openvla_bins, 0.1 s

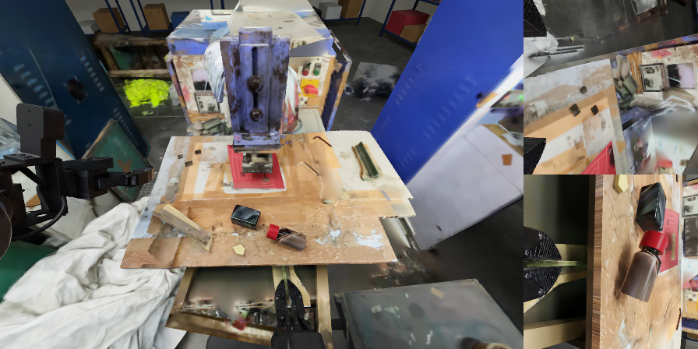R 58 270 464, -3 -38 92, 100 -4 2, 6. L -320 -22 491, 18 -23 96, 97 19 -14, 105. Camera 482, 0 -63 -78

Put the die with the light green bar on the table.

132 132 120 123 124 123 0 128 128 128 128 128 128 255
